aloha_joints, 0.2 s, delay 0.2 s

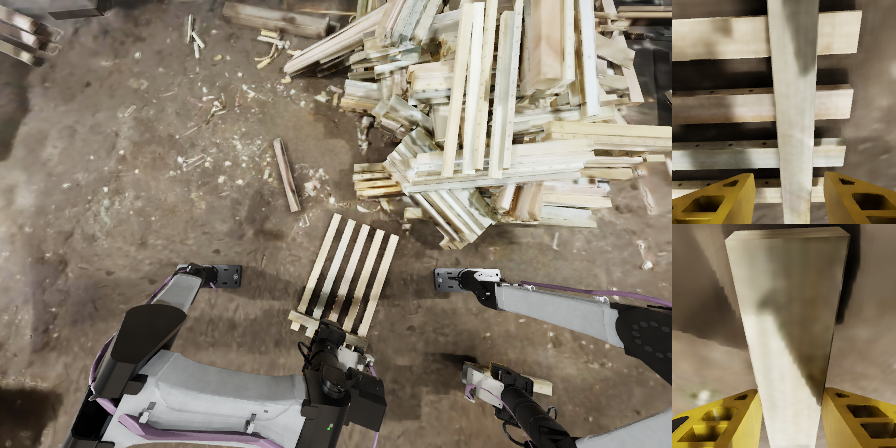R joints 177 90 50 -49 -14 99, -251 -428 33, -3 -23 -97, 98 -19 2, 30. L joints -110 121 102 -74 0 0, -135 30 80, 1 5 -100, -94 35 0, 34. Camera 72 1 606, 16 1 -99, 1 -100 -1
[-1.922, 2.111, 1.782, -1.294, 0.003, 0.008, 0.36, 3.089, 1.567, 0.875, -0.864, -0.241, 1.722, 0.32]

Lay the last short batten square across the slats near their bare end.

[-1.921, 2.081, 1.801, -1.308, -0.001, 0.009, 0.36, 3.068, 1.498, 0.960, -1.014, -0.247, 1.700, 0.17]
